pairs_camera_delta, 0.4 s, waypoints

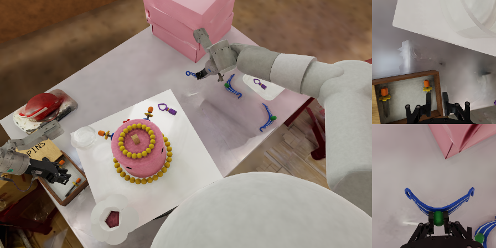R 70 -194 1004, -17 2 98, 91 -39 17, 15. L -382 156 785, 41 35 84, 66 52 -54, 19. Camera 897, 0 -42 -91

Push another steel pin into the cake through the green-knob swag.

R: position x=+0 y=+0 z=+0 grip=-13 | L: position x=-19 y=+19 z=+41 rotation rx=-1.7 ry=+2.0 rz=-4.0 grip=-1
